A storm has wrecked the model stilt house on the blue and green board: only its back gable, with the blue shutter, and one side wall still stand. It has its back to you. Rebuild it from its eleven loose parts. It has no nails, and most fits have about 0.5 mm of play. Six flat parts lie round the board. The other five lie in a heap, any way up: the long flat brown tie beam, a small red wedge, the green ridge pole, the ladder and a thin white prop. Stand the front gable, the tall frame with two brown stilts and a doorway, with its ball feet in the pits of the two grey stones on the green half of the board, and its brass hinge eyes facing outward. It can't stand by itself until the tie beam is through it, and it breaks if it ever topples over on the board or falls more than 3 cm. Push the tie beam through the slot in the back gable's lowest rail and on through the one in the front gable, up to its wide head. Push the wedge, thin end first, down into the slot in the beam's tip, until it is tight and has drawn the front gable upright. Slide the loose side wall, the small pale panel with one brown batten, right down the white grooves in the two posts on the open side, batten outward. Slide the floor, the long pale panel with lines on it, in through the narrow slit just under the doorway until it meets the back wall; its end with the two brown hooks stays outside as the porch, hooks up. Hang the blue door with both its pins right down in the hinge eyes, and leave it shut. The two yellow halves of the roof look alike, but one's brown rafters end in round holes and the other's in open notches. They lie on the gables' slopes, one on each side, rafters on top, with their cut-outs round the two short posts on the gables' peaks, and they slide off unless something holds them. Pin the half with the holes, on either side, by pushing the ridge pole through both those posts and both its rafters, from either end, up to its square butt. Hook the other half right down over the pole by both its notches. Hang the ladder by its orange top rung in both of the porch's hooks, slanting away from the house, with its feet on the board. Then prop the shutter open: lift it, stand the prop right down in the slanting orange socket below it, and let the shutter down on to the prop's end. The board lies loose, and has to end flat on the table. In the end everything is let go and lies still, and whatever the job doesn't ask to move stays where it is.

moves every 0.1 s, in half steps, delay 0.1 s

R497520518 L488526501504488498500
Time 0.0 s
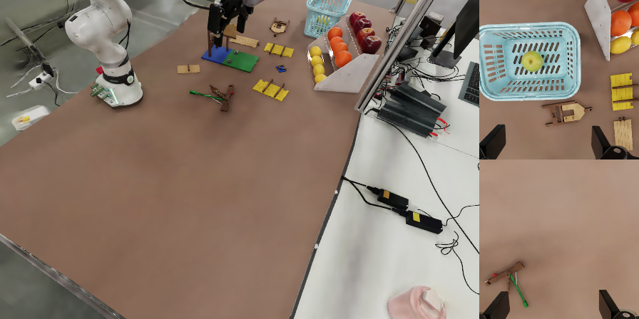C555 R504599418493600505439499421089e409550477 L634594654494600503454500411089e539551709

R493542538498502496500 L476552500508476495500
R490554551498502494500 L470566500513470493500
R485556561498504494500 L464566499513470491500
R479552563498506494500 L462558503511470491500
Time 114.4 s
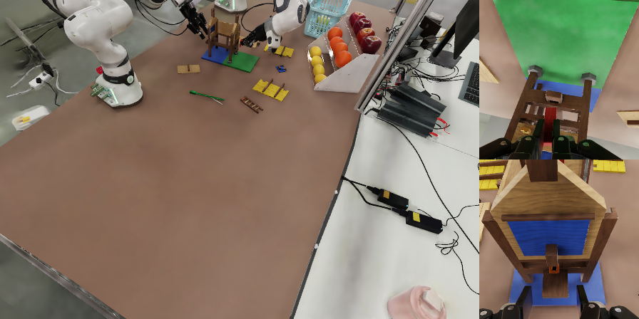C555 R472693591560577477463500407048e332614547 L520688570435564541461519410013e545603651

L487502513500496494490
L485502511500496494490
L485504509500496494490
L487502507498496494490
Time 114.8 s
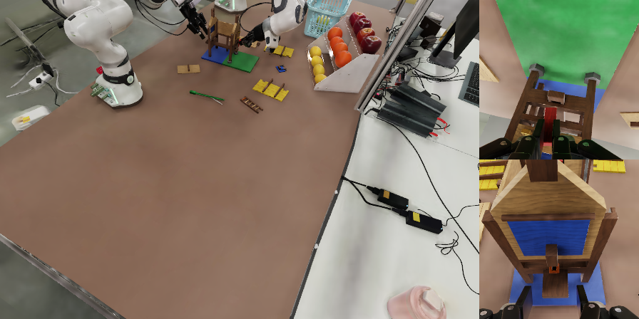C555 R472693591560577477463500407048e332614547 L518689572435564542462520410013e545601652

L485504507498496494490
L485502507498496494490
L485502507
L485500507
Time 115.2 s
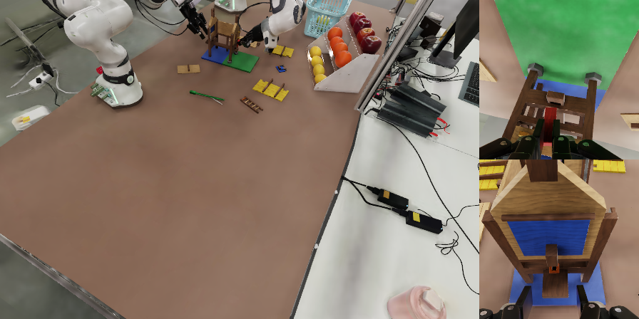C555 R472693591560577477463500407048e332614547 L516690573435564541462520410013e545599652

L490500505
L492498503
L494496502
L494496500
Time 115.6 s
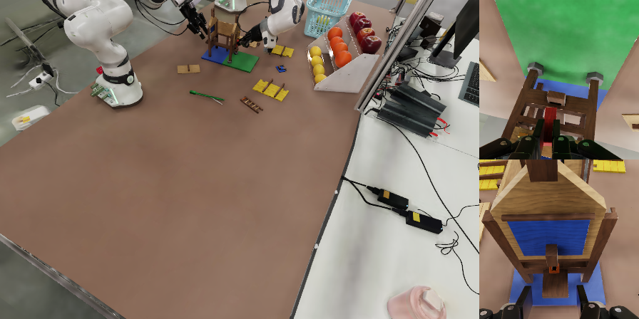C555 R472693591560577477463500407048e332614547 L516691574435564541462520410013e544598653

L496496500
L496496500
L496496502
hold
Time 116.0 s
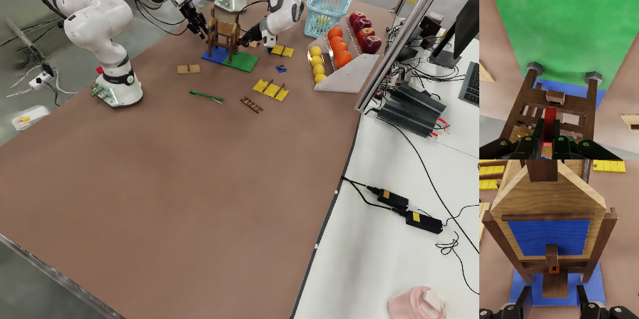C555 R472693591560577477463500407048e332614547 L515690573436566540463520409013e544596653

hold
hold
hold
hold
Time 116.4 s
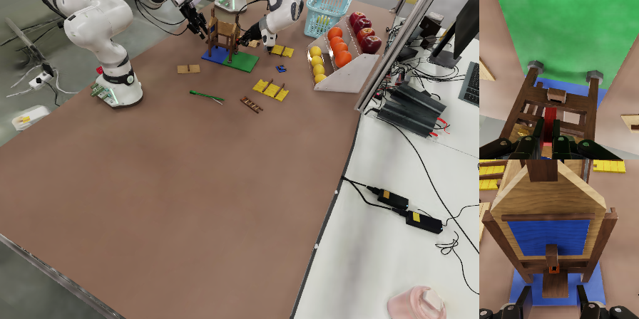C555 R472693591560577477463500407048e332614547 L515690574436566540464520409013e544595654

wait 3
L498502498502502502490
L494504498
L494506498
L496510498
L498514498
L498514498
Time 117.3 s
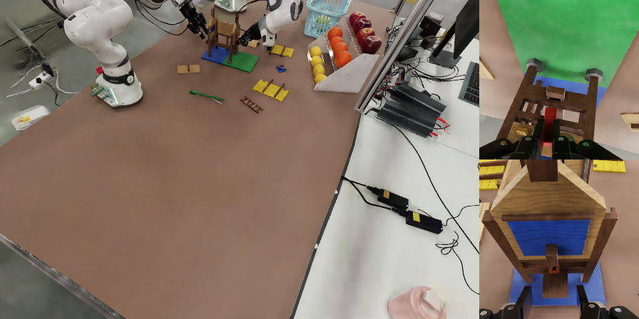C555 R472693591560577477463500407048e332614547 L514690574436566540464520409013e544595654

L500514498
L500514496
L500514496
L500514496
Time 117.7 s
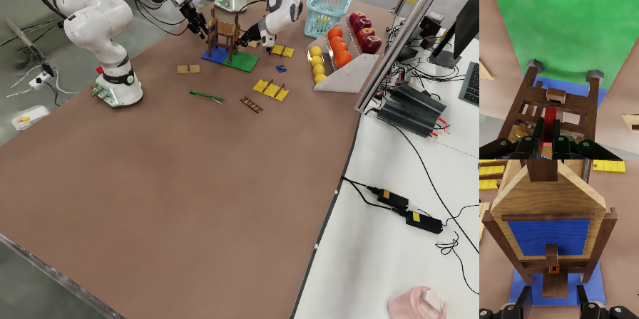C555 R472693591560577477463500407048e332614547 L514691574436565540464521409013e544596653

L500514494
L500514494
L500514494
L500516494
L500516494
L500516494
L500516494
L500516494
L500516494
L500516494
L500516494
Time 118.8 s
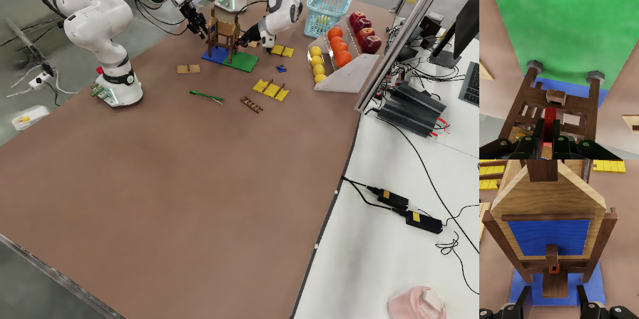C555 R472693591560577477463500407048e332614547 L514691574436565541464521409013e544596653

L500516494
L500516494
L500516494
L500516494
L500516494
L500516494
L500510494
L500502494500502496490
L500504494
L498506494
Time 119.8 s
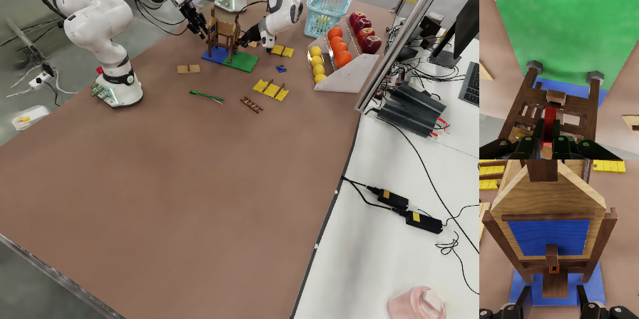C555 R472693591560577477463500407048e332614547 L514691574436565541463521409013e544597653

L498504494
L500502494
L502500496
L502500496
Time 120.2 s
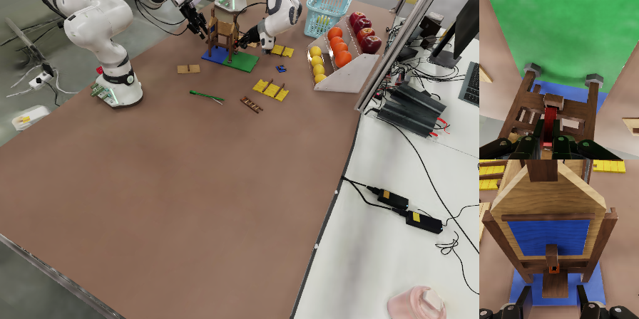C555 R472693591560577477463500407048e332614547 L513693574436565541463521409013e544598652

L502500496
L502500496
L502500496
L502500496
L502500496
L502500496
L502500496
L502500496
hold
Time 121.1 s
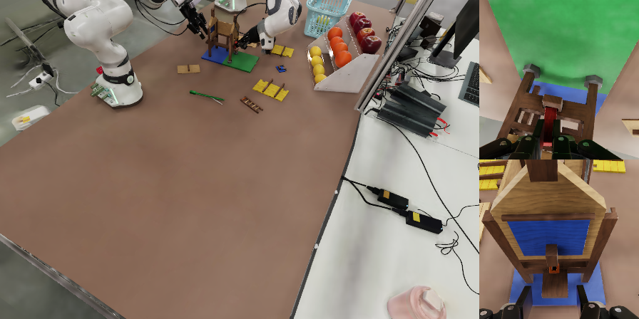C555 R472693591560577477463500407048e332614547 L513693573437566541463521410013e544598652

hold
L504498500
L502496502
L502496502
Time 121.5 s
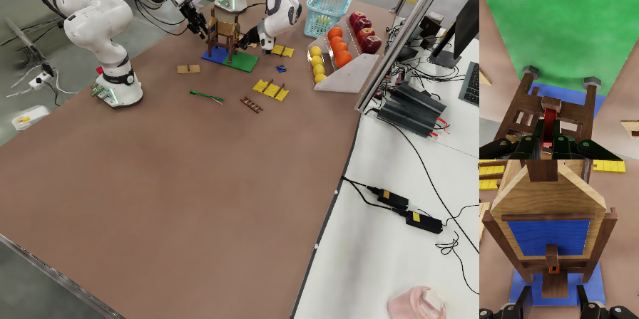C555 R472693591560577477463500407048e332614547 L514694573437566541463521409013e544598652

L500496502
L500496502
L500502504490500505490
L500506504479500510490
L500508506469500512490
L499510508463498513490
L499512508467496510490
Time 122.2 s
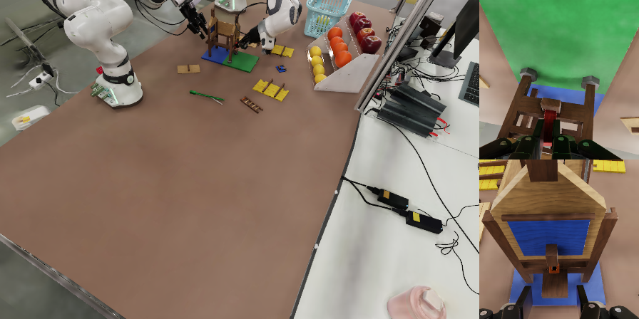C555 R472693591560577477463500407048e332614547 L514694573435566537461513409013e545596654

L499514508471496506490
L498514506478496502490
L498514504484498499490
L500512504488498499490
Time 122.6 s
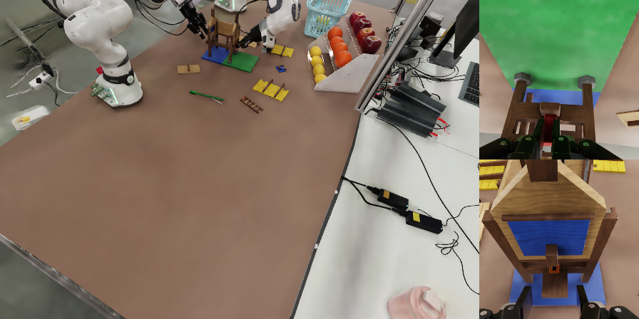C555 R472693591560577477463500407048e332614547 L514696574433568531462505408013e546591657

L500512502490498499490
L500512502490498501490
L500512502490498501490
L500512502490498501490
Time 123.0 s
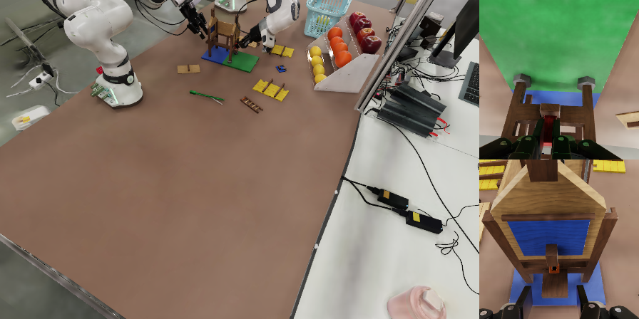C555 R472693591560577477463500407048e332614547 L514696574433568531462505408013e546590657

L500512502490498501490
L500512502490498501490
L500512502490498501490
L500512502492498499490
L500512502494498500490
L500512502
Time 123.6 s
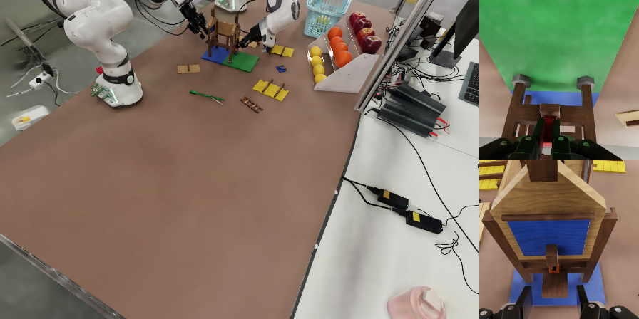C555 R472693591560577477463500407048e332614547 L514696574433568529462503407013e546590658

L500512502
L500512502
L500512502
L500512502
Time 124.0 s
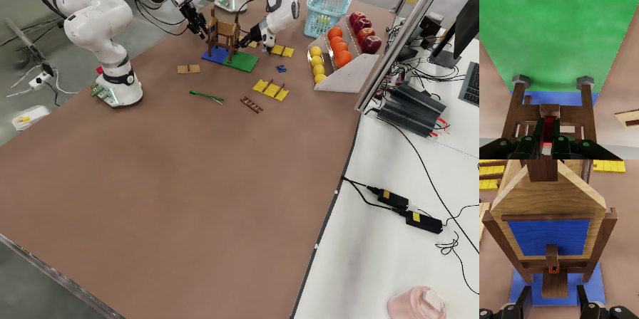C555 R472693591560577477463500407048e332614547 L514696574433568529463502407013e546589658

L500512502
L500508502
L500502502500500500490
L500502502500500500514
L500502502500500500510
L500502502500500500510
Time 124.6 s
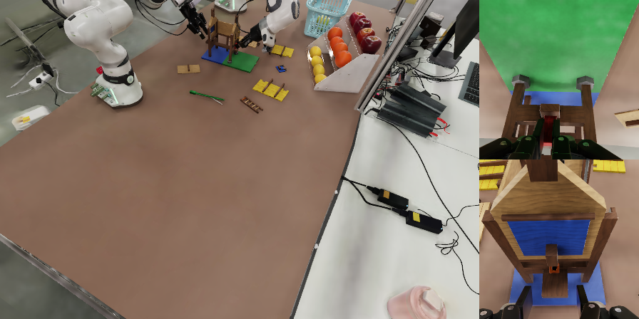C555 R472693591559577477463500407048e332614547 L514696574433569528463502407022e546589658

L498500506
L498500506
L498498506
L498498504
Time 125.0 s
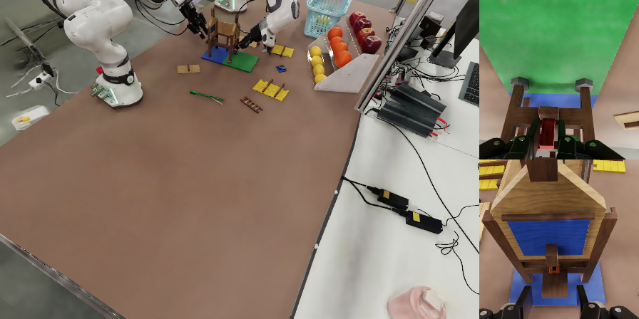C555 R472693591559577477463500407048e332614547 L514696574433569528463502407023e546589658

L498498504
L500498502
L500496502
L500496502
L500496502
L500496502
L500496502
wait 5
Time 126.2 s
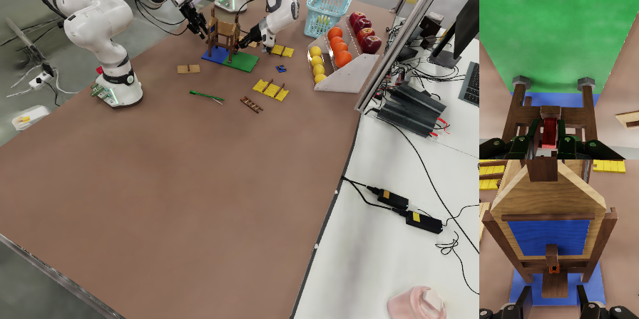C555 R472693591559577477463500407048e332614547 L514696574433568528463502407023e546589658

L500496498498500498500
L500494498496500496500
L502490500494500494500
L502488500493500491500
L504488502493500489500
L504490504493500487500
L502498506493500487500
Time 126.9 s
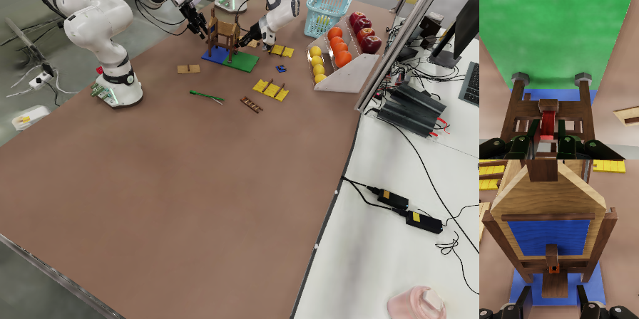C555 R472693591559577477463500407048e332614547 L514694574434570528462501408023e546588659

L502502506495498490500
L500506506495498492500
L500508504496498494500
L500508504496498494500
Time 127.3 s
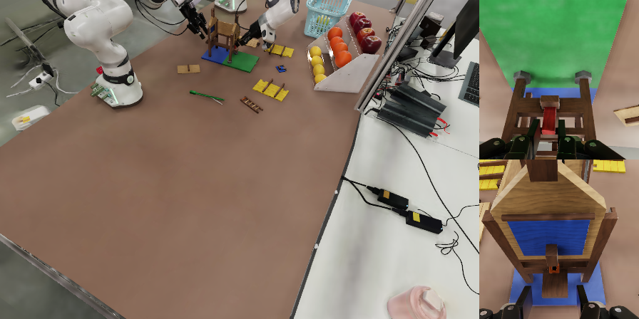C555 R472693591559577477463500407048e332614547 L514693574436571527461501408023e545585660

L500508502496498494500
L500506504496498494500
L500502504
hold
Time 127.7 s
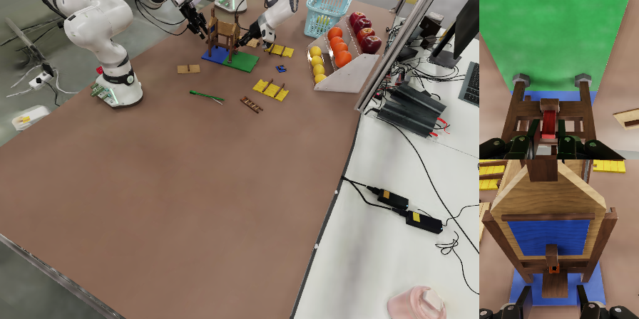C555 R472693591559577477463500407048e332614547 L514694574437573526462500407023e545584660

hold
hold
L502502498
L502504498
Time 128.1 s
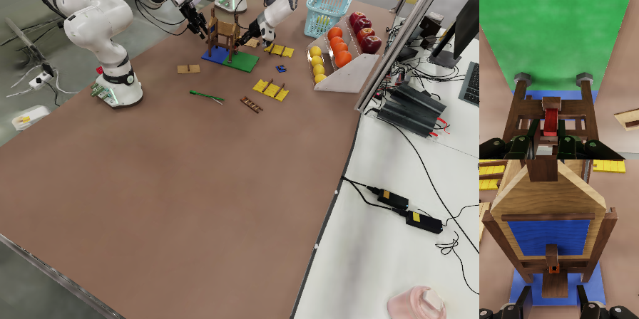C555 R472693591559577477463500407048e332614547 L514693575438574525462500407023e544583661

L500502498
L500502496
hold
hold
L498500496
L498500496
L498500496
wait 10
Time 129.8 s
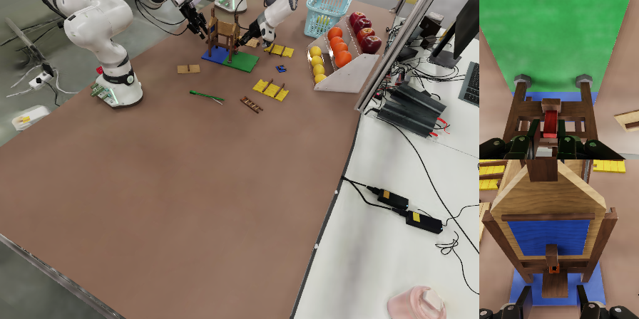C555 R472693591559577477463500407048e332614547 L514694575438574525462500407023e544583661

hold
L500498500502500502478
L500498500502500502478
L498498500502500502482
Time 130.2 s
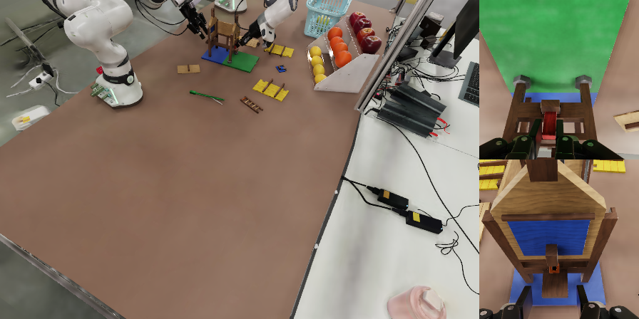C555 R472693591559577477463500407048e332614547 L514694574438574525462500407013e544584661

L498498502502500500489
L498498502502500500489
L498498502502500500489
hold
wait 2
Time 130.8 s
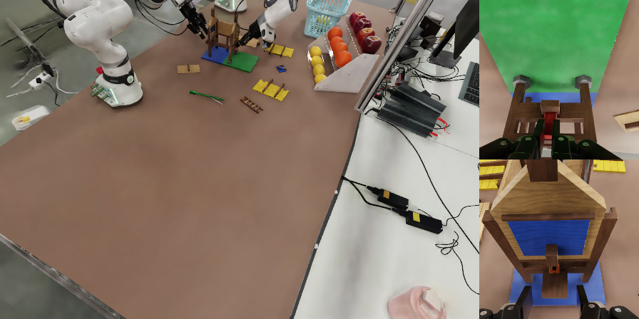C555 R472693591559577477463500407048e332614547 L514694574437574526462500407013e544584660

hold
L500500502
L500502502
L498506502
L496508504
L496510504
L494512504
L494514506
L492516505
L492514505
L492514503
L492512503
L492512503
L492512503
L492512503
L492512503
L492512503
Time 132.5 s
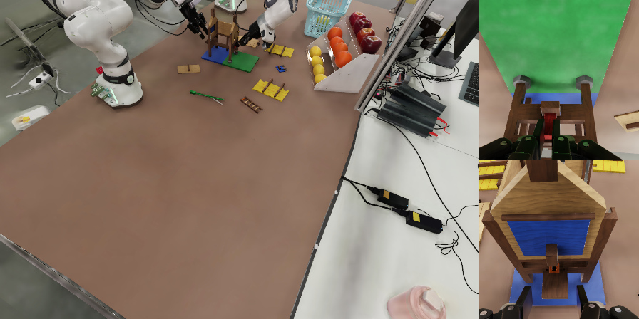C555 R472693591559577477463500407048e332614547 L514694574437573526462500407013e544584660

L492510503
L494506506
L494502506
L496498504
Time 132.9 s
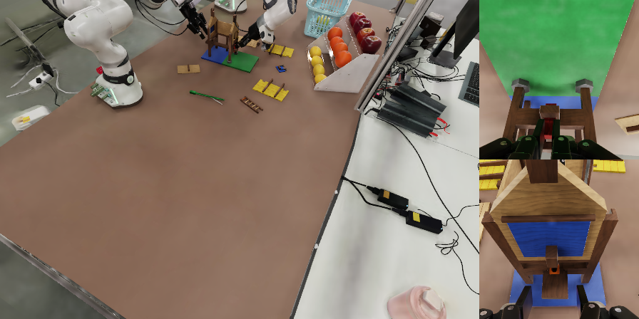C555 R472693591559577477463500407048e332614547 L513696575437573526462501407013e544585660

L498496504
L500496504
L500496504
L500496504
L500496504
L500496504
L500496504
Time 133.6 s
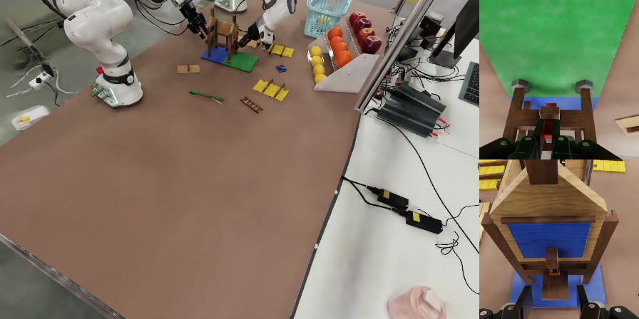C555 R472693591559577477463500407048e332614547 L513696575438574526462501407013e544585660

L500496502
L500494502
L502494500
L502494500
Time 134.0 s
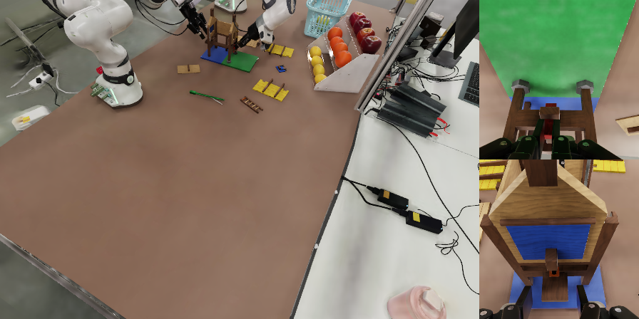C555 R472693591559577477463500407048e332614547 L513697575438574526462501407013e544584660

L502494500
L502494500
L502498500
L502502500
L502504500
L502508500
L502512500
L502516500
L502520500
L502526500
L502530498
L502534498
L502534498
L502532498
L502532498
L502532498
L502532498
L502532498
L502532498
L502532498
L502532498
L502532498
L502532498
L502532498
L502532498
L502524498
L500516500
L500512500
L500508500
L500508500500500500515
L500508500500500500515
L500508500500500500514
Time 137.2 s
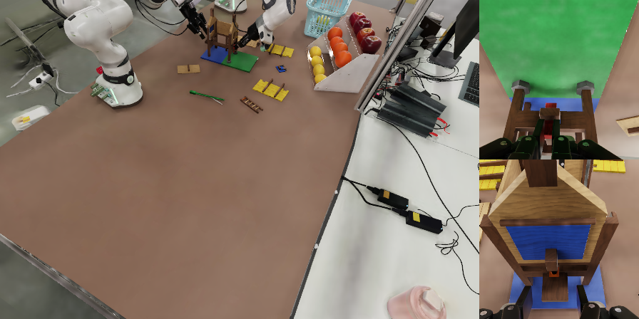C555 R472693591559577477464500407048e332614547 L512697576437573526463501407018e544584660

L505504492498500500506
L511500485
L511500485
L511500485
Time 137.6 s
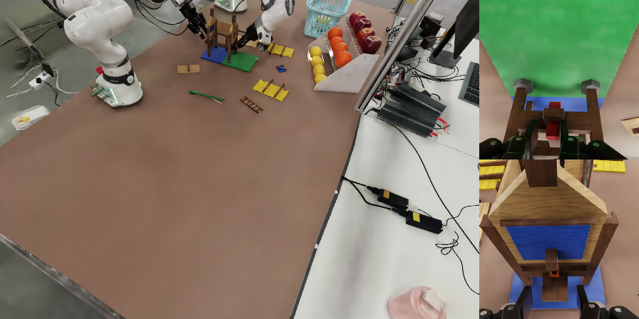C555 R472693591560577477464500407048e332614547 L511698577437573527462502407028e544584660

L511500487
L509500491
L506502494
L504504498
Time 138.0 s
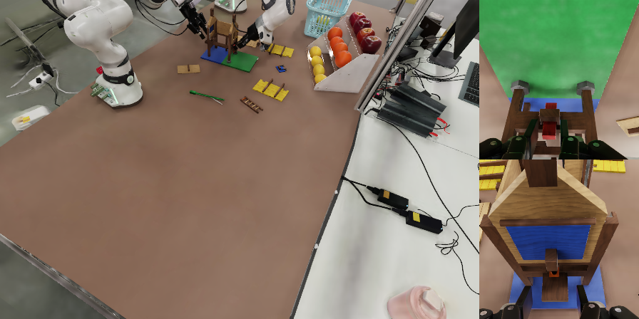C555 R472693591560577477464500407048e332614547 L512697575437574525463501407028e544585660

L502506500
L500504502
hold
hold
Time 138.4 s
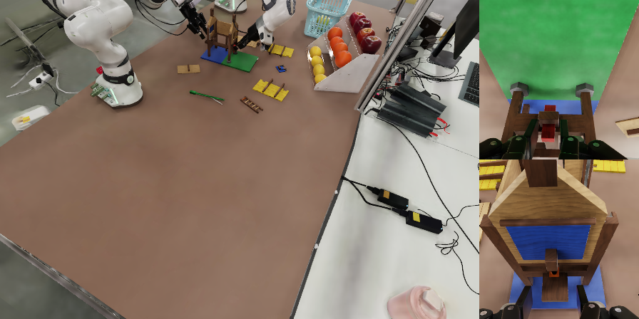C555 R472693591560577477464500407048e332614547 L512698575437573525463501407028e544585660

hold
hold
L508488499
L514476497
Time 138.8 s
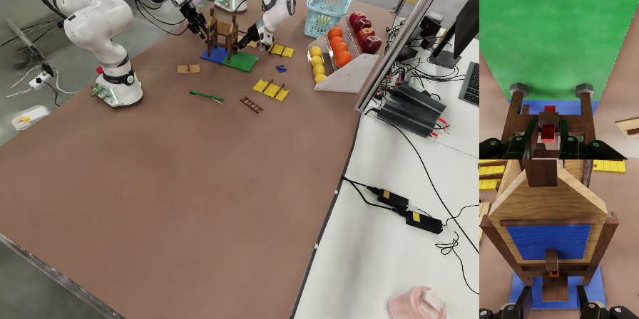C555 R472693591560577477464500407048e332614547 L513698575437574525463500407028e545585660

L523466494
L530460496
L536456497
L540456497
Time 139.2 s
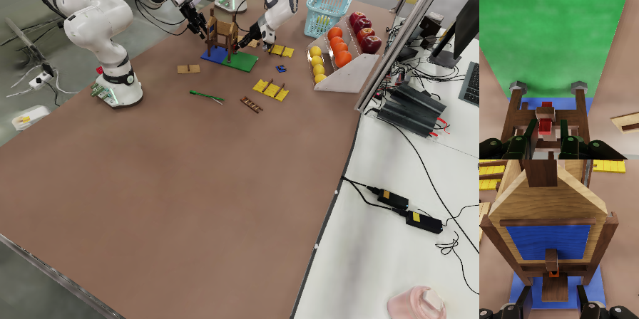C555 R472693591560577477464500407048e332614547 L516694572437574524463499407028e545585660

L530466500
L520478503
L507488509
L503494510
